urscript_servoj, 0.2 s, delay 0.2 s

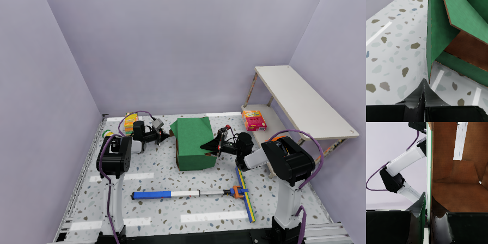R joints 14 117 45 71 -55 89, 368 -52 144, 37 93 -1, -1 -1 -100, 3. L joints -5 137 80 36 54 15, 536 123 34, 47 -86 -21, -87 -49 6, 0. Camera -89 68 812, 68 -4 -73, -6 -100 0
servoj([0.2499, 2.0380, 0.7891, 1.2419, -0.9554, 1.5606]) # right
rq_move(247) # right
servoj([-0.0922, 2.3917, 1.3919, 0.6258, 0.9496, 0.2533]) # left
rq_move(255) # left

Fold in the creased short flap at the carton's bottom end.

rq_move(255) # right
servoj([-0.2072, 2.3102, 1.2832, 0.7579, 0.8529, 0.2063]) # left
